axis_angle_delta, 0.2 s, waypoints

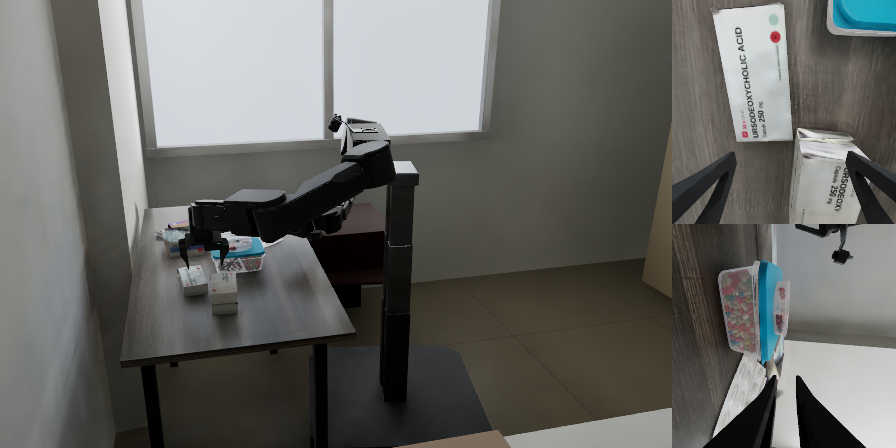R 378 -59 103, 97 24 -8, 7 6 100, 16. L 605 205 99, 5 -16 -99, -97 -25 -1, 93. Base. Camera 292 1880 829, -4 -94 -34, -100 5 0

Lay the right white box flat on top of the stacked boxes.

right position: 0.0 0.0 0.0; rotation: -0.74 0.38 -0.55 0.5; gripper: 1.7
left position: 2.6 -2.9 -0.5; gripper: 9.4
base: 0.0 0.0 0.0
